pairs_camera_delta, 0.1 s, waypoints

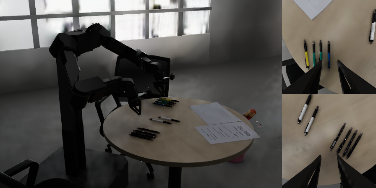R -11 98 1761, 34 88 33, 4 34 -94, 41. L 149 -10 2073, 29 94 18, -46 31 -83, 41. Camera 797, 0 -94 -34

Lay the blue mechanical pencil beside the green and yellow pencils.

R: position x=+0 y=+0 z=+0 rotation rx=+0.7 ry=+0.0 rz=+0.0 grip=+1 | L: position x=+2 y=-5 z=+2 rotation rx=-1.0 ry=+0.0 rz=-0.8 grip=+1
